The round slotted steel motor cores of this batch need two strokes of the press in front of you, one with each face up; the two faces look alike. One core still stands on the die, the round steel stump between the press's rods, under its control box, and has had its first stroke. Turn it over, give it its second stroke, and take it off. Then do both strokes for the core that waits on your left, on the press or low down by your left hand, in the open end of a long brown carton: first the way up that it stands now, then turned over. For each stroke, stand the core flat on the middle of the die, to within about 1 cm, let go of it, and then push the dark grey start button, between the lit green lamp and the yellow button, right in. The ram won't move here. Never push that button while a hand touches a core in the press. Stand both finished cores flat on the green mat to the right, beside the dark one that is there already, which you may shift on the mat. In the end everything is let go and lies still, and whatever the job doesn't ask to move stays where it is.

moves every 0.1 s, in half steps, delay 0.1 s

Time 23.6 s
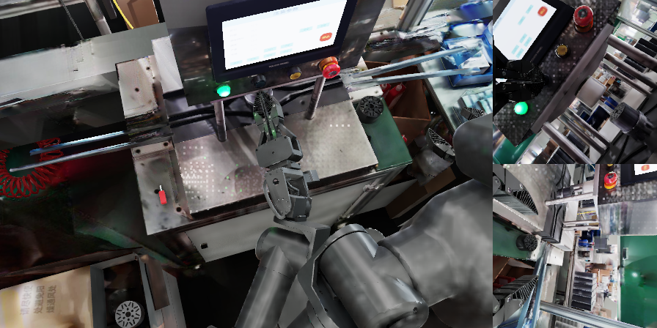C567 R622708369450526583586499552106e685656245 L511676367478488597420559489000e500683226

L499494502525512407500
L502498501525514392500
L503498499525516392500
L501496498527516393500e547516483
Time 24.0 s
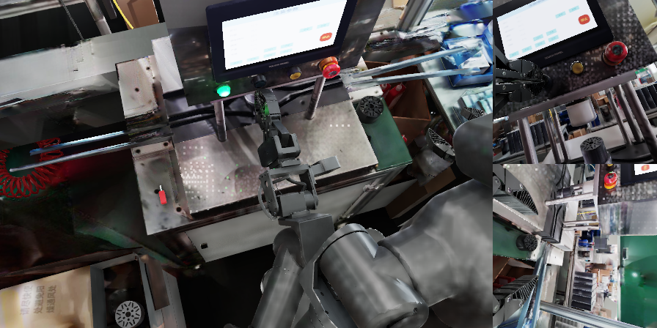C567 R622708369450526583586499552106e685656245 L511675367478487597472596507000e508688225

L497494497527514393500e554516479
L493490495527512393500
L494488498527514395500
L492490497529514396500
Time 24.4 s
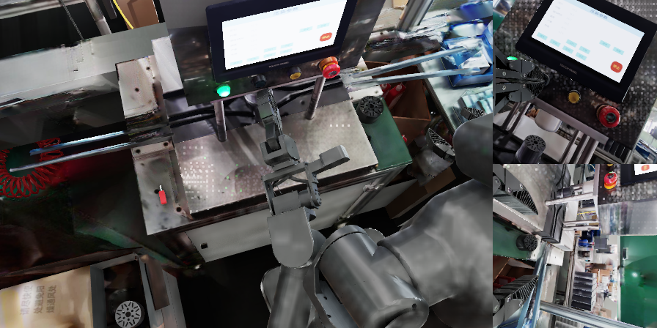C567 R622708369450526583586499552106e685656245 L512676367478487597551583523000e518691222

L489492496529512396500
L486498497525512394500
L488498498525512394500
L488496498515504440500
